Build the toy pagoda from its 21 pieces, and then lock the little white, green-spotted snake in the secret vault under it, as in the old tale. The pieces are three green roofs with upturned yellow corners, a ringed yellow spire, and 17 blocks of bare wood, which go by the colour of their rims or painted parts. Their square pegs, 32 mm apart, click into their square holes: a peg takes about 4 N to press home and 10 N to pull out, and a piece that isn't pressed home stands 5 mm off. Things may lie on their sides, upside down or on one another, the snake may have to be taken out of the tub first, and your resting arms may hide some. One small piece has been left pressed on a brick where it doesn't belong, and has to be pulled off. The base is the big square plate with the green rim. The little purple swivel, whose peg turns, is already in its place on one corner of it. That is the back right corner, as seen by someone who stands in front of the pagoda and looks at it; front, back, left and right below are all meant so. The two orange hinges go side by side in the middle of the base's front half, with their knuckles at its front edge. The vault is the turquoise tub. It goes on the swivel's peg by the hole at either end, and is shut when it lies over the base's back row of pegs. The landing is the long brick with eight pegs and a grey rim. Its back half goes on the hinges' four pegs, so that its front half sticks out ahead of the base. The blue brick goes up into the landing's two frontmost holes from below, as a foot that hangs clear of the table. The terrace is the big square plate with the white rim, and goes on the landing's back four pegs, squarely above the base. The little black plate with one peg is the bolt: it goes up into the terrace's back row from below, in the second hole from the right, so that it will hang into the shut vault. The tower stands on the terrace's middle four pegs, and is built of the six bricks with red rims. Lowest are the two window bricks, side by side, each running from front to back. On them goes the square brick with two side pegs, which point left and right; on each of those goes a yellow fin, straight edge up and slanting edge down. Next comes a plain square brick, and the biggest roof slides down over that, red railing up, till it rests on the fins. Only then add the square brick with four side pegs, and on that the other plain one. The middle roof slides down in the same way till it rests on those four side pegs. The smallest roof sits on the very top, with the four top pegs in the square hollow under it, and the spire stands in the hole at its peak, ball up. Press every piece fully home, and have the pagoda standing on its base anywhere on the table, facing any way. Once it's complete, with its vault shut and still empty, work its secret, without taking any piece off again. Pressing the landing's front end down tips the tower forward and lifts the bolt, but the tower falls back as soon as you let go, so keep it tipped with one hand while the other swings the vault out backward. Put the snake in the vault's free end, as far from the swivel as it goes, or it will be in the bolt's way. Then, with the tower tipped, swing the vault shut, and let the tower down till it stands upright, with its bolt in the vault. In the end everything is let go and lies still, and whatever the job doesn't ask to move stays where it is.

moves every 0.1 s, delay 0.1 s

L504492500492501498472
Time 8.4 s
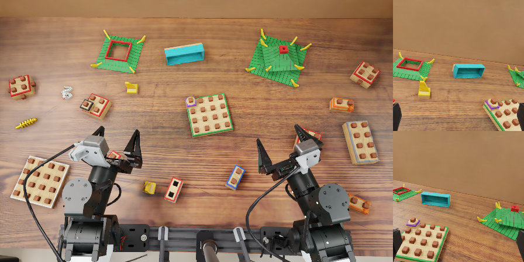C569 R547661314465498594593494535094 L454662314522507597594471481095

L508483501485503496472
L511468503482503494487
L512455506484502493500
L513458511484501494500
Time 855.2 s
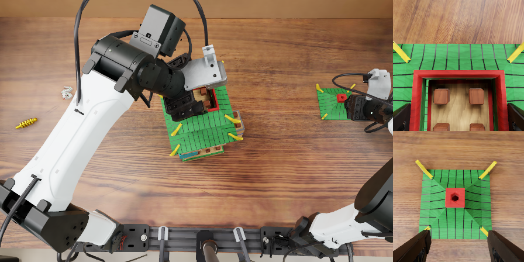C569 R614690344500580560600500501046 L502640321551584517527504404076

L497507501496499496490
L498506500496499496490
L499506500496499496490
L499508500497499497490
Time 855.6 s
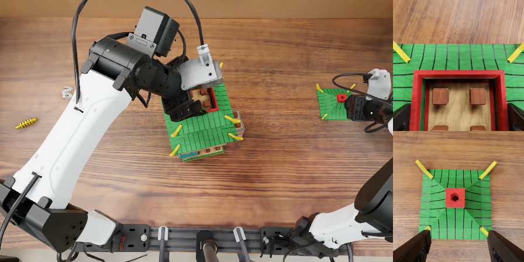C569 R614690344500580560600500501046 L502642322555582514527498404076

L499508499
L499506499
L499506499
L499507499
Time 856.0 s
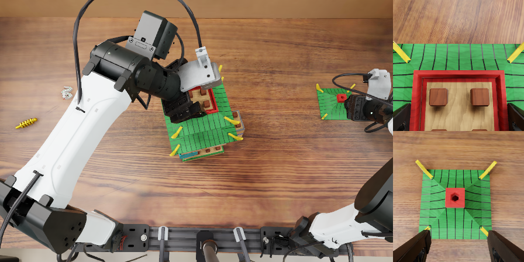C569 R614690344500580560600500501046 L502644322557581513527497404076

L499506499
L499507499
L499507499498499501490
L499506499
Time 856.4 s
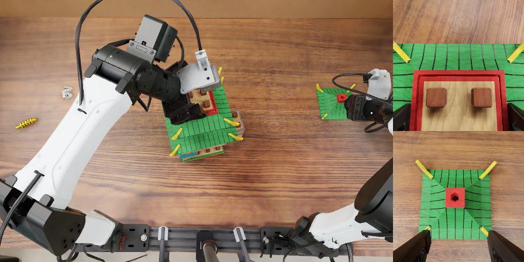C569 R614690344500580560600500501046 L502646322557581513527496404076

L499507499
L499511499
L499510499
L499508499
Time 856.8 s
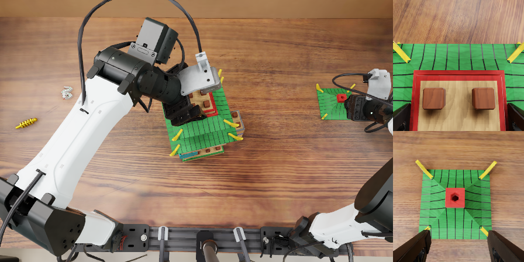C569 R614690344500580560600500501046 L502648322556582512527496404076

L499508499
L499507499
L498505499
L498505499
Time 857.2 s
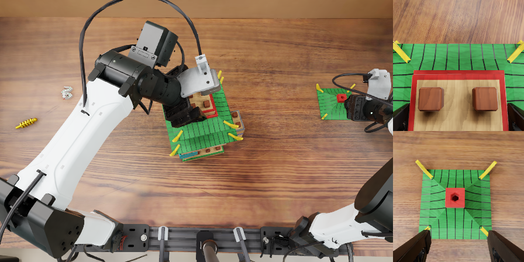C569 R614690344500580560600500501046 L502649322557581513527496404076

L499505499
L499505499
L499505499
L499505499
L498505499
L499505499
L499505499
L499505499
L499505499
L499505500
L499505500
L499505500
L499505500
L499505500
L499505499
L499505499
L499505500
L499505500
L499505500
L499505500
L499505500
L499505500
L499504500
R498507508 L499504500498499502519
R497514515501500501500 L499504500498499501519
R495524521 L496496499501499500516
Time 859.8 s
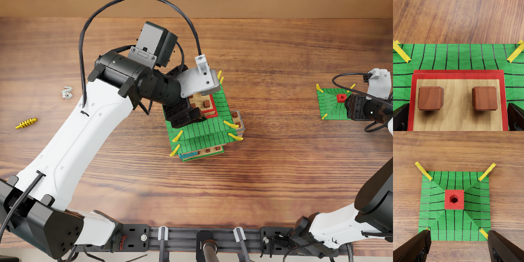C569 R614690345500579561600499501046 L501650321556582513528496404085

R494532522499501502500 L496483500505501497500
R495531520 L487472497505501497500
R498528516 L479461494505501497500
R500522511 L474452500507501498500
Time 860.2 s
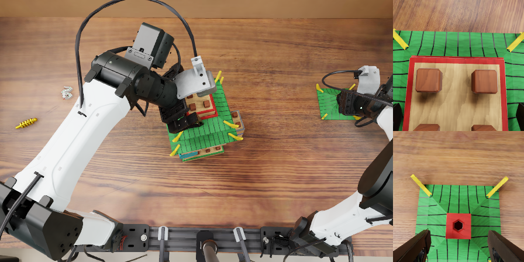C569 R613698352499578563600500502046 L498650320554583511530493405093

R501516510 L473448507510502498500
R501510510 L475451511511502498500
R501506508 L477471519511502501500
R502504507 L477489527509501504500
